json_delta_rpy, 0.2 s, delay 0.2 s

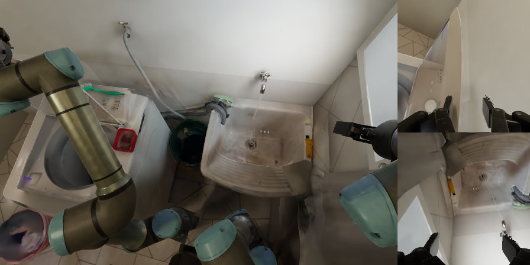R 387 -264 1038, 46 3 -89, -1 100 3, 87. L 333 768 1080, 35 68 -65, 81 12 57, 44. Camera 98 -8 1525, 34 22 -92, 33 -94 -10

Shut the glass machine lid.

{"right": {"grip": 1.00}, "left": {"position": {"x": 1.7, "y": 0.4, "z": -10.9}}}
